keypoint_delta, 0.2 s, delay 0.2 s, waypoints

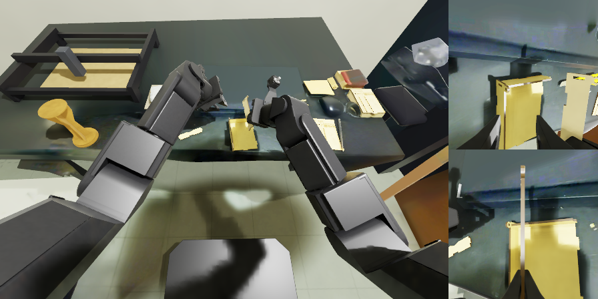R 84 446 391, -43 74 52, 88 46 8, 2. L -10 441 438, 53 82 23, 82 -56 11, 29. Base. Camera 546, 0 86 52, 100 0 0

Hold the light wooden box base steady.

R505506485553524506548511506 L529509487478521497462512496 B500500500
